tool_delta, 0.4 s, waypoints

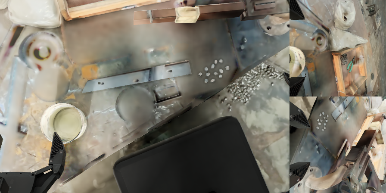R 378 744 165, -65 59 48, 59 -1 81, 72. L -221 657 4, -2 53 85, 100 2 1, 108. Camera 861, 2 99 11, 100 -2 0

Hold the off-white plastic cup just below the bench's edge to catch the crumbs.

R489425586532496476481 L412523491491504503500
